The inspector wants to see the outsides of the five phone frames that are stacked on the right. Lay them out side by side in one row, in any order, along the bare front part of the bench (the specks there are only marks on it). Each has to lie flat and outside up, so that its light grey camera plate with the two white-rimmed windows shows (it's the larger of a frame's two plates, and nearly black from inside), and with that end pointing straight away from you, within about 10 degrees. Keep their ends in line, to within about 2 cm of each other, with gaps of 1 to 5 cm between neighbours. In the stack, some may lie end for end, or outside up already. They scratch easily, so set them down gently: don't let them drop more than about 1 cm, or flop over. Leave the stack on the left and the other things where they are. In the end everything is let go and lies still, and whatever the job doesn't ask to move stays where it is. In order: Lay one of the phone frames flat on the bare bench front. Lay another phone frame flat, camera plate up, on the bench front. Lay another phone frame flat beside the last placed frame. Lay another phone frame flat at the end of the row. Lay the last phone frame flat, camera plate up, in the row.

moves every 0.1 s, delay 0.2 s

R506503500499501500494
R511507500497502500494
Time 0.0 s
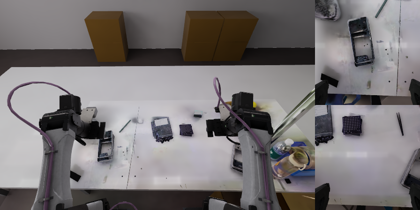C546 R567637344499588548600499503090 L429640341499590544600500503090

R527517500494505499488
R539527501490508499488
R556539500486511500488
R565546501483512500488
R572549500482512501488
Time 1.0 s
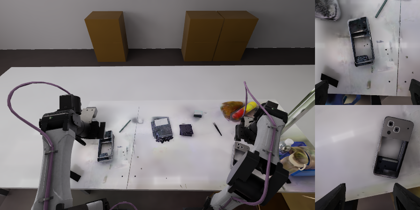C546 R609664344504599516596501471049 L429640341499590544600500503090

R553547496487508505492
R535549492489506506500
R513539491492502505500
R505528495495500502500
R500516497497499501500
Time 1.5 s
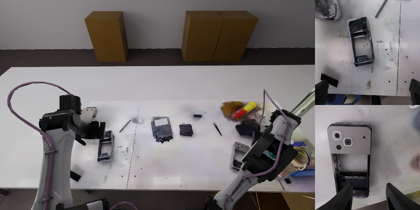C546 R632683345500600502591501459037 L429640341499590544600500503090

R498511495497499502500
R497507494497499502500
R496506494497499503500
R495506494496499503500
R494506494496499503500
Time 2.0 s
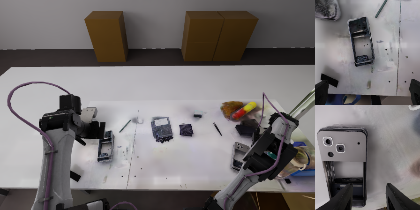C546 R633686346502600503591500459037 L429640341499590544600500503090

R494506494496499503500
R495506494497500503500
R496505495497500502500
R497503497
hold
hold
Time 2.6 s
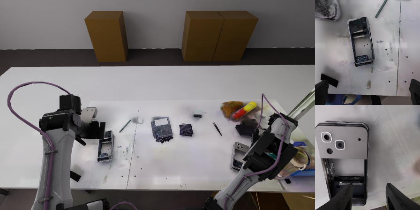C546 R632687344499600500591501459037 L429640341499590544600500503090

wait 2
R498506498
R496513495499502500500
R494524493499503500500
R495528495500504498500
R500523500502503496500
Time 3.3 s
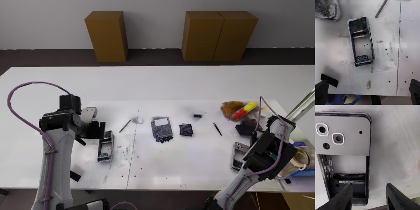C546 R629693341495600495591502459037 L429640341499590544600500503090

R506515505504503494500
R511507510505502493500
R510506510505502494500
R508502509504501496500
R506500507503501497500
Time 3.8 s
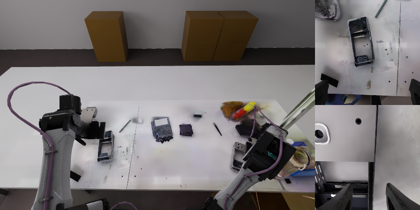C546 R627702339496600494590501457037 L429640341499590544600500503090

R505498506503501497500
R504498505503501498500
R503498505502501498494
R503498505502501498494
R503498504502501498488
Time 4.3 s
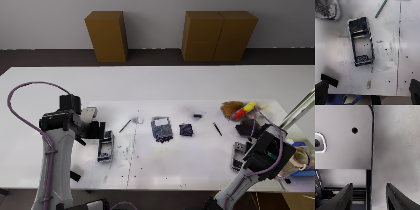C546 R628703339497600495590500457034 L429640341499590544600500503090

R502497503502501499488
R501498502501500499488
R500498501501500500488
R500498501501500500490
R500498501500500500493
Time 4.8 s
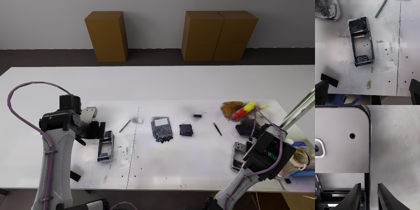C546 R629703340498600496590500456013 L429640341499590544600500503090

R500498501500500500495
R500498500500500499495
R500498501
R500498501
R500498501500500500504
R500498501
R500498501
R500496501501500499500
R501494501
R501492502502500498500
R502489502502500498500
R502489502502500498500
R502491501
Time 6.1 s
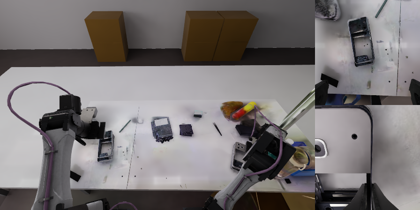C546 R629702340499600497590500456005 L429640341499590544600500503090

R501493501
R501494501
R501494501
R501494501
R501494501
R501496500
R501498500
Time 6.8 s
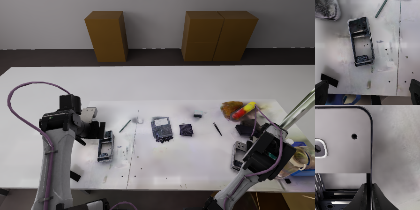C546 R629701341500600498590499456005 L429640341499590544600500503090

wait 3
R502494502502500498500
R502488502503500497500
R490478504506496494500
R478472506508493492500
R450483506508487494500
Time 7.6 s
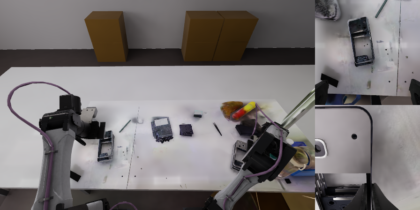C546 R629697341503600500590498456005 L429640341499590544600500503090

R432498507507482496500
R420513507506479498500
R419517508506478498500
R420515510508479498500
R421512513510480499500
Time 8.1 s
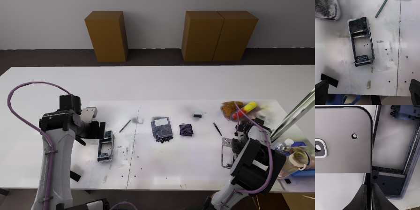C546 R601693341507599508598495479005 L429640341499590544600500503090

R434523507504484502500
R447536500497489504500
R470543494491496505500
R485545490488500504500
R494537491489501504500
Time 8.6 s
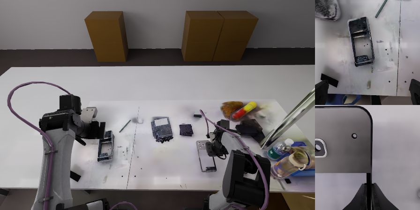C546 R574699343504599511600496504005 L429640341499590544600500503090

R496529492492501503500
R497522493494501502500
R497520493494501502500
R497518493495500502500
R497515493495500502500
